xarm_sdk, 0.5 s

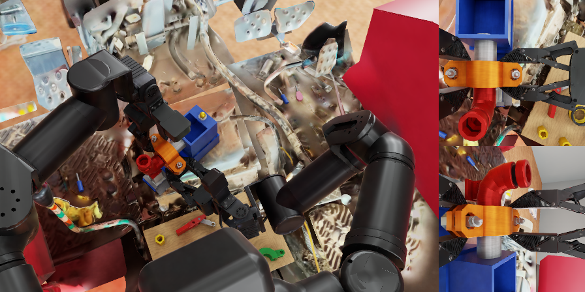R 444 -53 164, 87 38 -31, 40 -92 0, 38. L 500 -29 230, -6 -1 -100, -40 92 1, 38. Camera 7 4 1167, 41 -16 -90, -38 -93 0
right.set_servo_cartesian([444.1, -53.0, 164.2, 179.8, -72.1, 23.6])
right.set_gripper_position(312)
left.set_servo_cartesian([499.9, -29.0, 230.0, 179.3, -3.2, -156.2])
left.set_gripper_position(312)

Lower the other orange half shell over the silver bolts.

right.set_servo_cartesian([444.1, -52.9, 163.9, 179.9, -72.1, 23.5])
right.set_gripper_position(0)
left.set_servo_cartesian([500.9, -27.9, 223.5, 179.1, -3.2, -156.3])
left.set_gripper_position(0)
